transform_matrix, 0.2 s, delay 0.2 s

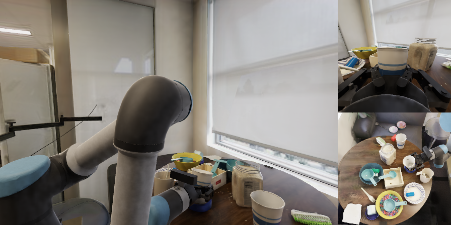R 552 -43 70, 89 43 -14, 44 -90 0, 68. Camera 161 -549 409, 44 89 -8, 90 -44 -1
matrix: 0.126 0.440 0.889 0.552 0.063 -0.898 0.435 -0.043 0.990 0.001 -0.141 0.070; gripper: 0.068

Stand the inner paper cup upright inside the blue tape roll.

matrix: 0.127 0.439 0.889 0.552 0.062 -0.898 0.435 -0.043 0.990 -0.001 -0.141 0.062
